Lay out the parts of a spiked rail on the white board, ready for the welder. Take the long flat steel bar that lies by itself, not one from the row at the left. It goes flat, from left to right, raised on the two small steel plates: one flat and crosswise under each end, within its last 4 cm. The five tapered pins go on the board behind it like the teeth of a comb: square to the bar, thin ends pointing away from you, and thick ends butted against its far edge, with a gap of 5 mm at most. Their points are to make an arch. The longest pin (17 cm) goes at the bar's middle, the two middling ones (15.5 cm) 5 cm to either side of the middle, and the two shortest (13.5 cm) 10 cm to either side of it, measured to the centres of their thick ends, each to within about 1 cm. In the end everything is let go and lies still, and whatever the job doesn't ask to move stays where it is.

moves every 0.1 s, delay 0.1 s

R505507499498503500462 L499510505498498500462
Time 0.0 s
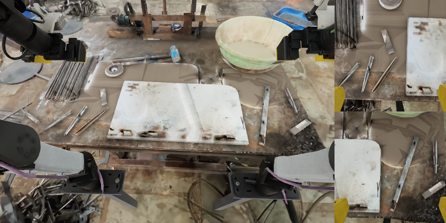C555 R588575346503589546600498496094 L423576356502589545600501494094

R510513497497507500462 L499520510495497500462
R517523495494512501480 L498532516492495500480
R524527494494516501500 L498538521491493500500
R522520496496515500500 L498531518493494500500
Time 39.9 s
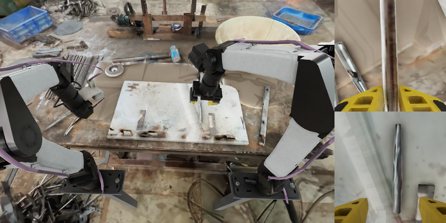C555 R531631352496600508600505494053 L418635346495599512577512437014

R544483491499506499500 L532481509504488501490
R543491488498505499500 L533485509504487501490
R541496486497504498500 L533488511504486501490
R539497487497504499500 L534491512504485501490
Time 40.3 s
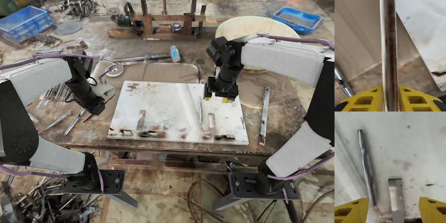C555 R544627351497600507599504486053 L431632347495599509579510440014

R537495488498504499500 L536493514504485500490
R535494489499503500500 L538493514504484500490
R533494489499503500500 L540493515504484499490
R523495491 L527492514505487499490
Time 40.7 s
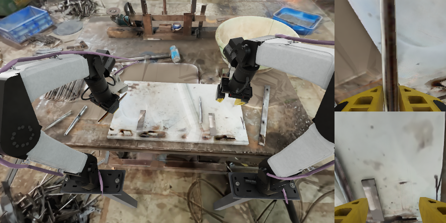C555 R556627350499600505598502481053 L444633349494600506584509446014

R521496491499501500500 L528493513505487499490
R521496491499502500500 L532493512504487499490
R520496491 L531493513505488499490
R521495491500503499500 L537493513505488498490
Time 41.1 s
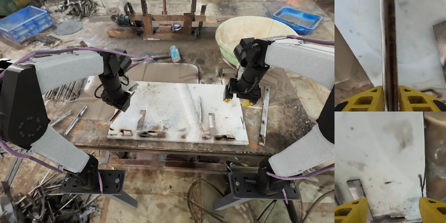C555 R562627348499600503598502478053 L453634350493600504588508453014

R520495491 L538493513504487498490
R521496491500502499500 L540493514504487498490
R523496491499503499500 L543494513503488497490
R523496490 L543495510503487497490
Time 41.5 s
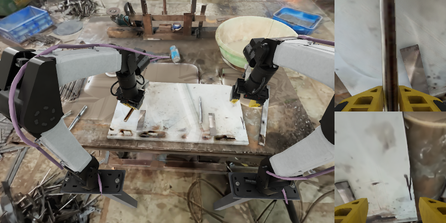C555 R568627347499600502597501475053 L465634352493600503591507460014

R521496491499502499500 L539494509503487497490
R522496490499502499500 L542495509502487496490
R524496490499502499500 L543494509502487496490
R521496490 L536494508502489496490
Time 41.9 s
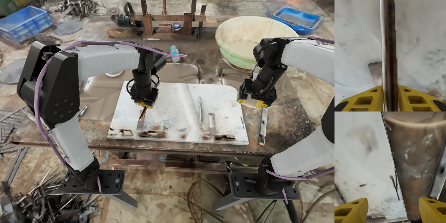C555 R575628346500600501596500472053 L478635354494600501595506468014

R522496490499502499500 L538494507502489496490
R523496489499502499500 L538494506501489496490
R519496490 L531494507502491497490
R519496490499502499500 L531495506502492497490
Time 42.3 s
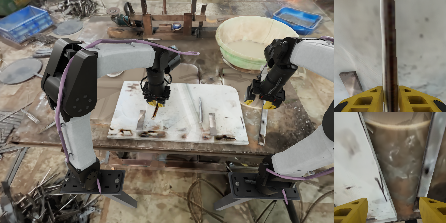C555 R582628345500600499595500469053 L489636356496600499597503476014

R517496490499502499500 L527494504502492497490
R519496490 L528494506502492497490
R514496492 L521493505502494497490
R513496492499501499500 L518493504502494498490
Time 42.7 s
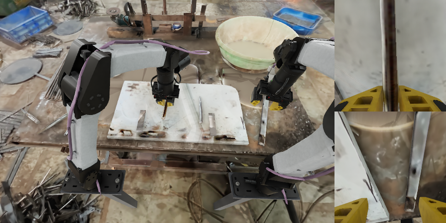C555 R587628344500600499594500466053 L497637357498600498598502481014

R513496493 L515493504502495498490
R516496493499502499500 L517493504502495498490
R515496494 L516494503502496498490
R512496495499502499500 L514494503502497498490
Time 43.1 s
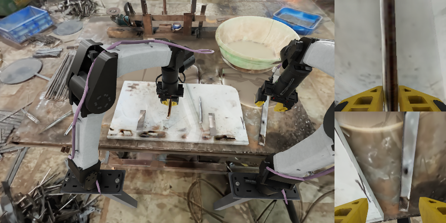C555 R590628343500600498594499465053 L501637357498600498599501484014

R511496495 L512493503502497498490
R511496496 L512493504503497498490
R512496496499502498500 L512493504503497498490
R510496497 L511493503503498498490
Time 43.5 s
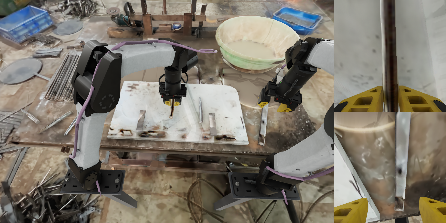C555 R593628342500600497593499464053 L503637357498600497599501486014

R508496498 L509493503503498498490
R506496499 L507493503503498498490
R506496499 L506493503503498498490
R505495499 L506493504503499498490
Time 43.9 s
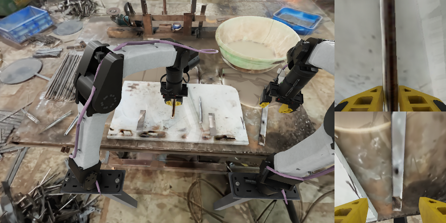C555 R594628341500600497593499464053 L504637357498600497599501487014

R505495499 L506493504503499498490
R504496499 L505493503503499498490
R502498499 L504495502
R501499499 L502497502
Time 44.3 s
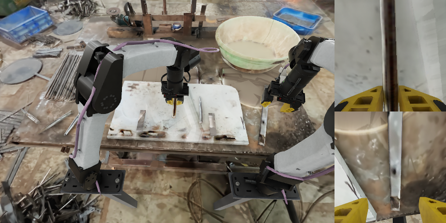C555 R595627341501600497593498463053 L505636358500600498599500488014

L501497503
L501497503
L501497503
L500497502
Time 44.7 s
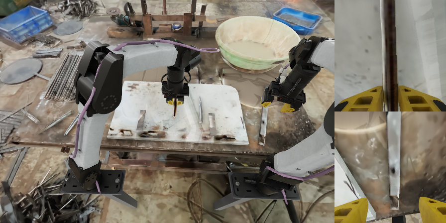C555 R595627341501600496593497463053 L505636358500600498599500488014

L500497502
L500497502
L499497501
L500497501
L500497501
L500497500
L500498500
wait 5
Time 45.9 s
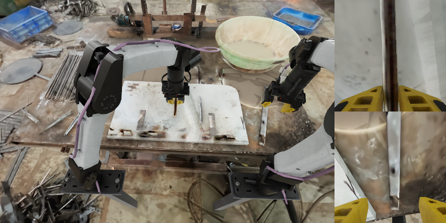C555 R595627341501600496593497463053 L505636358500600499599500488014

hold
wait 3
R502506504 L501504502
R504512507 L503507504
R507524512 L505511505
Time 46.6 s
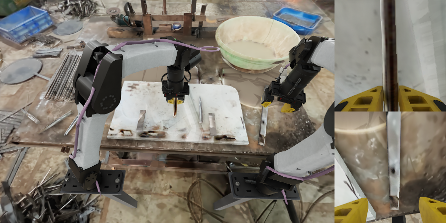C555 R595627341501600496593497463053 L506635358500600500599500488014

R509535515 L506515506
R508541512 L506519506
R505541507 L505522504
R502532504 L503523503498500502490
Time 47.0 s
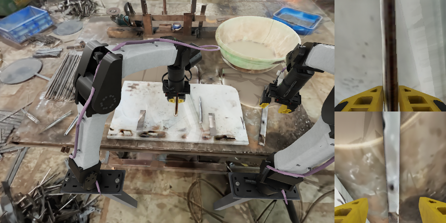C555 R598635345501600496593497463053 L507635360502600502599498488014

R501527503 L502524502497499502490
R500524502 L501524501497499503490
R499524499 L500525499497500503490
R499522497 L499525498496500503490
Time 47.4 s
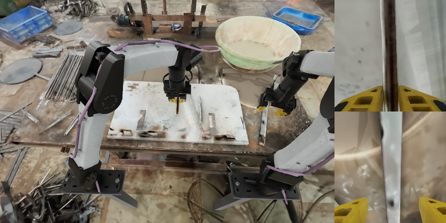C555 R598641346502600497593497463053 L508637361503600503599497488014

R499518497 L498523498496499503490
R498517497 L497526497496500504490
R498517496 L497528496496500504490
R498518494 L496530495495500504490
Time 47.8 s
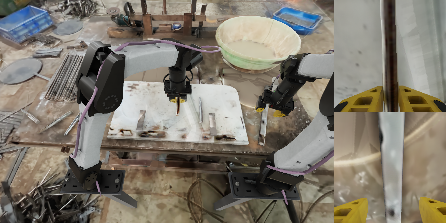C555 R599644347502600498593497463053 L509637361504600503599496488014

R497517493497500501500 L496530496495500504490
R498516494 L496529496495500504490
R498514494 L497527496496500504490
R498512494 L497525495495500504490
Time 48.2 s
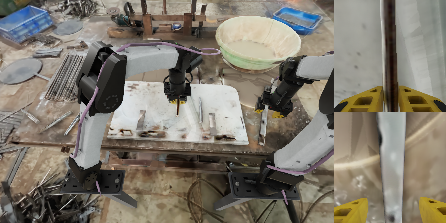C555 R599646347502600498593497463053 L508639361504600503599497488014

R497511493 L497524495495500504490
R497511493497500501500 L496523495495500504490
R497511493497500502500 L496522495496500504490
R497511492497500501500 L496522495496500504490
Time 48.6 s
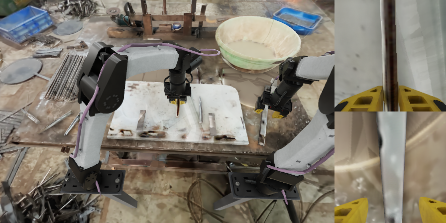C555 R599647347502600498593497463053 L509640361504600503599497488014

R497509493497500501500 L496520495496500504490
R498505496 L497513497497500503490
L499504499
hold
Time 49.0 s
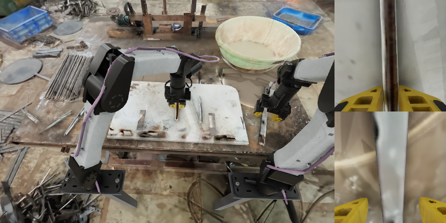C555 R598649346501600496593497463053 L508646360500600499599500489014

L500497500
L500497500
L500498500
L500497500
L500497500
L500498500
L500498500
L500498500
L500498500
L501498500
L501498500
L501498501
L501498501
L501498501
L501498501
R500500500500500500460 L501498501500500499524
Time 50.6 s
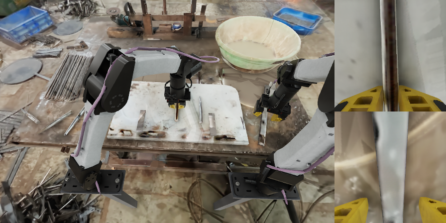C555 R598649346501600496593497463053 L507646360500600499599500489014

R500500500500500500460 L501498501500500499524
R500500500500500500466 L501498500500500499519
R501500500500500500479
R500500500500500500479
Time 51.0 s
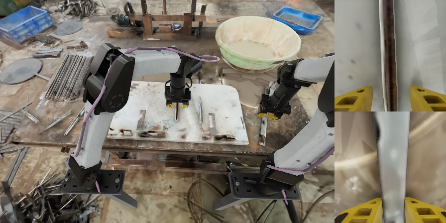C555 R598649346501600496593497463022 L508646360500600499599500489037

R500500500500500500479
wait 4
L502481502504500496500
L504463504508500493500
L496451503509495493511
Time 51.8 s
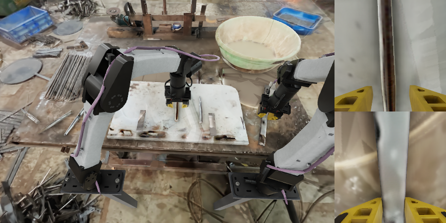C555 R598649346501600496593497463022 L508643360502600501599498489037

L486449502507491494511
L470469498503484499505
L457490496500478503500
L448506496498474505500
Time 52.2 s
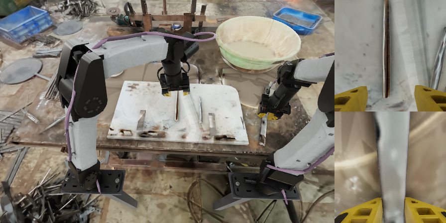C555 R598649346501600496593497463022 L505625361512599511599489496047

L448511497498473505500
L451508499500472504500
L453506501502472503500
L468504503502480502500
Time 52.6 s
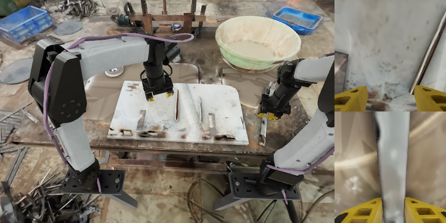C555 R598649346501600496593497463022 L488626358505600509597493522047

L468505504502480502500
L465507503502478502500
L470508501501482503500
L465506501501480503500
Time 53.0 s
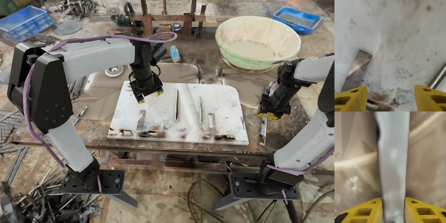C555 R598649346501600496593497463022 L477626358503599511591493542047

L463506501501478503500
L469507500501483503500
L464506500501481504500
L462507500500479504500
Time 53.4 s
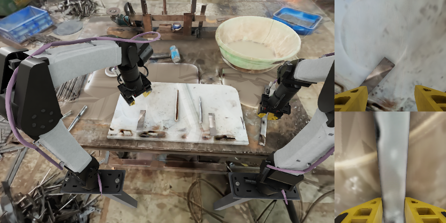C555 R598649346501600496593497463022 L466627357501599512581492558047

L469508498500483504500
L464507499500481504500
L461507497499479504500
L469507498499483503500
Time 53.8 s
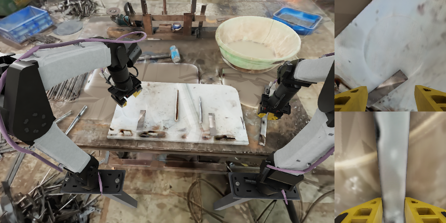C555 R598649346501600496593497463022 L456627356497599512569493572047

L464507498499481504500
L461508496499480504500
L469507495498484504500
L464507496498482504500
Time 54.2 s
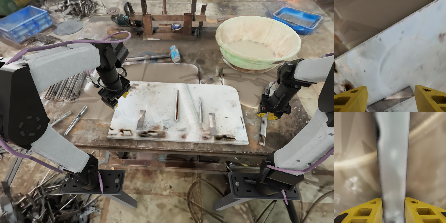C555 R598649346501600496593497463022 L445627355495599511553493584047

L462507496498480504500
L469507494498484504500
L463507494498482504500
L461507493497480504500
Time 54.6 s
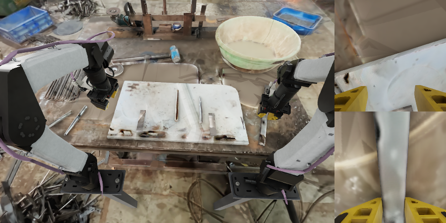C555 R598649346501600496593497463022 L435628355492599510537493593047

L469507493497484503500
L465508493496482503500
L462508491496481503500
L469508492496484503500
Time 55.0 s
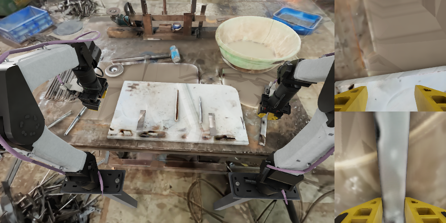C555 R598649346501600496593497463022 L425628354490599509519493598047

L465509491496482503500
L463509490495480503500
L471509491495485502500
L466510491494482502500
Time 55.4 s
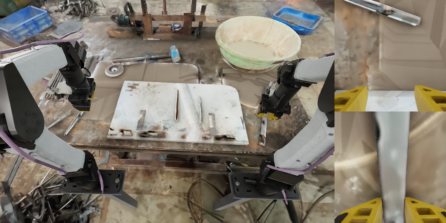C555 R598649346501600496593497463022 L413628352488599507500493600047

L463511493494481502500
L471510495494485502500
L465508495495482502500
L463507496495481502500
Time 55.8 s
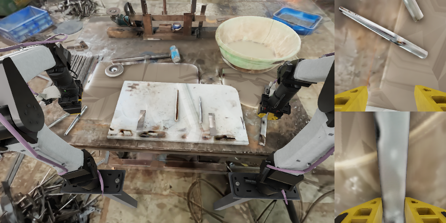C555 R598649346501600496593497463022 L403629349487599503482495598047

L470507497495484502500
L465508495495482501500
L463508493495480501500
L470507495495484501500
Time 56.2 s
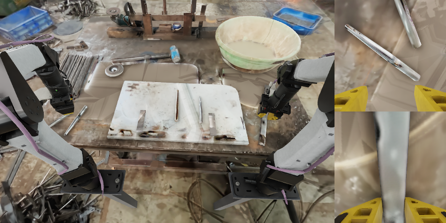C555 R598649346501600496593497463022 L394629348486599500465495593047

L469508494495483501500
L472509494494485500500
L470509494494484500500
L471509493494485500500
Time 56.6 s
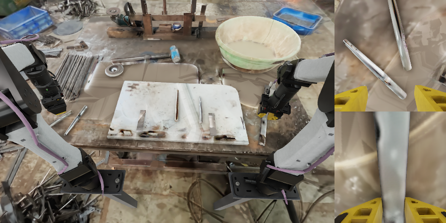C555 R598649346501600496593497463022 L384629347486599497449495586047

L478509493494487500500
L483509494494490499500
L485509493494491499500
L486510493494492499500
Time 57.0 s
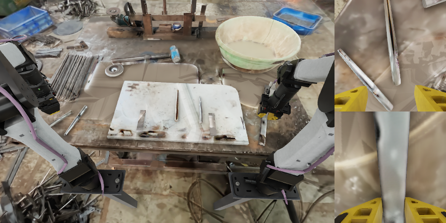C555 R598649346501600496593497463022 L378630347487599495439495579047

L490509493494494499500
L491509494494495499500
L490509494494495499500
L488510494494494499500
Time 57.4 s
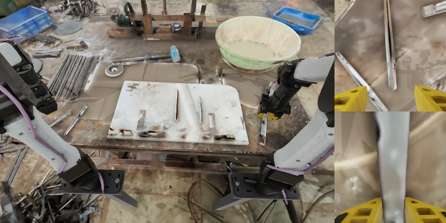C555 R598649346501600496593497463022 L375630346487599494435496576047

L490510494494495499500
L493510494494496499500
L496509495494498499500
L496509495494498499500
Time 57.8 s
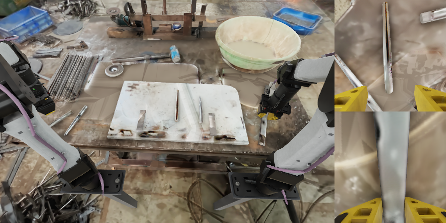C555 R598649346501600496593497463022 L373630346488599494432496573047

L496510495495498500500
L496510495495498500500
L497509495495499499500
L498506496497499500500
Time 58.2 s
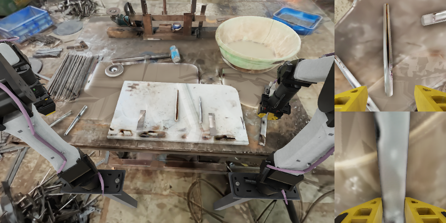C555 R598649346501600496593497463022 L373631345488599491431498573047

L499502497
hold
hold
hold
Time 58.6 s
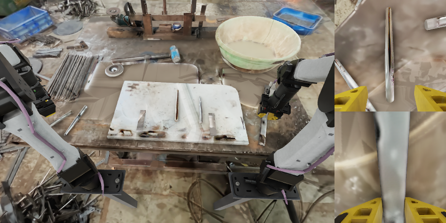C555 R598649346501600496593497463022 L372632344488599489431500572047

hold
L501506500
L502512501500501500500
L503523501
L503529502
L502528503
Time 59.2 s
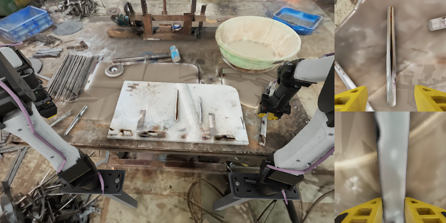C555 R598649346501600496593497463022 L373636344488599488431500572047

L500526505
L499523505
L499522505
L500520504
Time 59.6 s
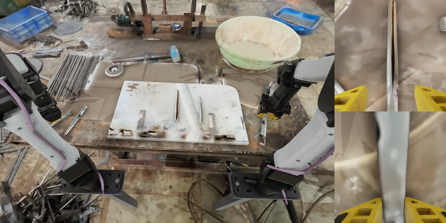C555 R598649346501600496593497463022 L373642344488599488430500572047

L501516503
L501514503
L501514502
L502516501
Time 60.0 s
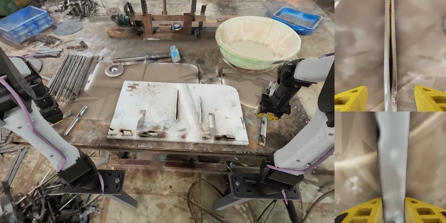C555 R598649346501600496593497463022 L372645344488599489430499572047

L502514501
L502512501
L502511501
L502510501
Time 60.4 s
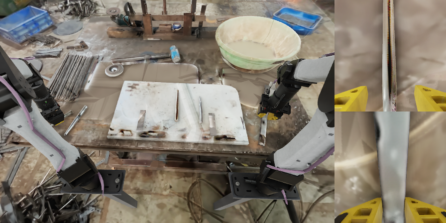C555 R598649346501600496593497463022 L372647344488599489430499572047

L503509500
L503508500
L503507500
L503508500
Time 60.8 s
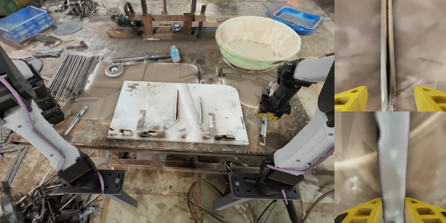C555 R598649346501600496593497463022 L372648344487599490430499572047

L503507499
L502504500
hold
hold
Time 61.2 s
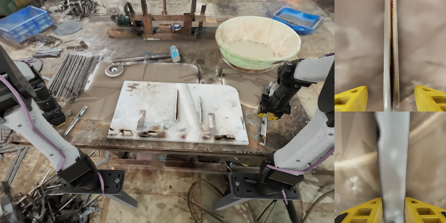C555 R598649346501600496593497463022 L373650344488599488430500572047

hold
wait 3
L500500500500501500460
L500500500500501500460
L500500500500501500474
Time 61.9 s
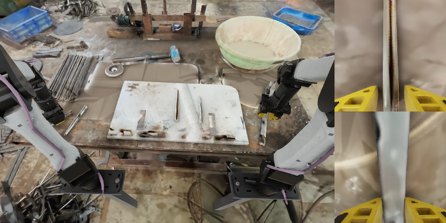C555 R598649346501600496593497463022 L373650344488599489431500572020

L500500500500501500488
L500500500500501500488
L500500500500501500488
hold
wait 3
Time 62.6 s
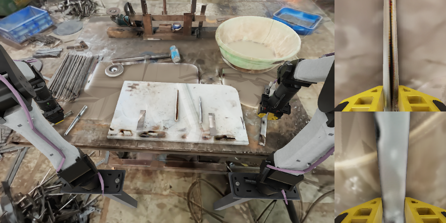C555 R598649346501600496593497463022 L373650344488599489431500572013

L498485504504500503490
L495471507509500506490
L495454509512500508490
L496440510514501509490
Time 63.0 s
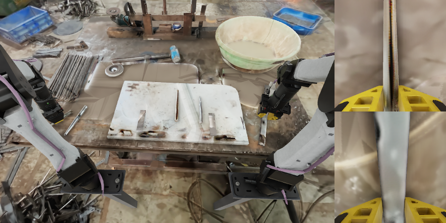C555 R598649346501600496593497463022 L373648345487599491431497573013

L510444508510507507490
L525453506506513503490
L529466505502515501490
L534477503501517500490
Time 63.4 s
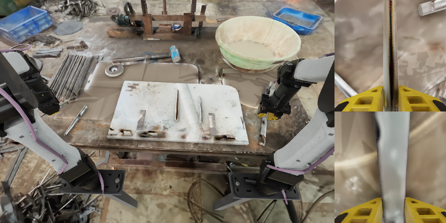C555 R598649346501600496593497463022 L376634347480598501438487578013

L538484501501518500490
L533488499501516499490
L535490499501517499490
L536491501502518500490
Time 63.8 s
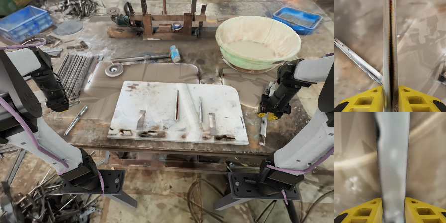C555 R598649346501600496593497463022 L388632349481598503455489588013

L532492501502516500490
L536491503503517500490
L536491504503518500490
L530492503503515499490
